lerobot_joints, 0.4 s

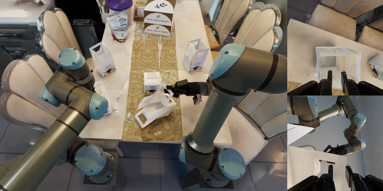R joints 69 -65 116 -24 -37 -112, 344 -46 230, -22 94 28, 7 -27 96, 27. L joints 64 -129 131 -104 -80 50, 325 331 242, 26 8 -96, 93 26 27, 19. Camera -146 49 942, 53 3 -85, 3 -100 -2
{"right_j1.pos": 69.3, "right_j2.pos": -65.2, "right_j3.pos": 116.0, "right_j4.pos": -23.9, "right_j5.pos": -36.7, "right_j6.pos": -111.5, "right_grip.pos": 30, "left_j1.pos": 64.0, "left_j2.pos": -129.2, "left_j3.pos": 130.9, "left_j4.pos": -103.8, "left_j5.pos": -80.0, "left_j6.pos": 50.0, "left_grip.pos": 22}

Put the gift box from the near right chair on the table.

{"right_j1.pos": 67.3, "right_j2.pos": -63.2, "right_j3.pos": 113.7, "right_j4.pos": -23.2, "right_j5.pos": -38.9, "right_j6.pos": -111.5, "right_grip.pos": 30, "left_j1.pos": 64.0, "left_j2.pos": -129.2, "left_j3.pos": 130.9, "left_j4.pos": -103.8, "left_j5.pos": -80.0, "left_j6.pos": 50.0, "left_grip.pos": 23}
